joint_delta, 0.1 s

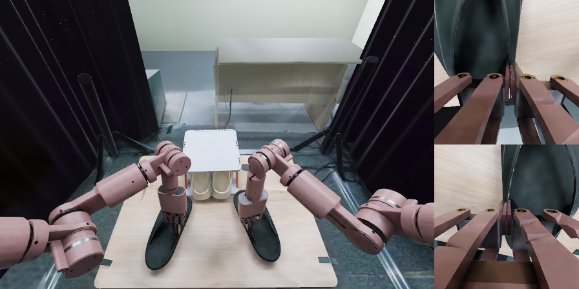R joints -51 103 71 -63 8 98 22, 406 -109 75, 0 -3 -100, 29 -96 3, 1. L joints -126 -114 120 -58 -16 101 -41, 393 146 70, -23 0 -97, -20 -98 4, 1. Torso joints 54. Base. Camera 58 3 789, 74 0 -68, 0 -100 0

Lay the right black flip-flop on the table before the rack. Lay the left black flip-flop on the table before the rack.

R494515502501488495534499 L504489497500506497472499 B500500500
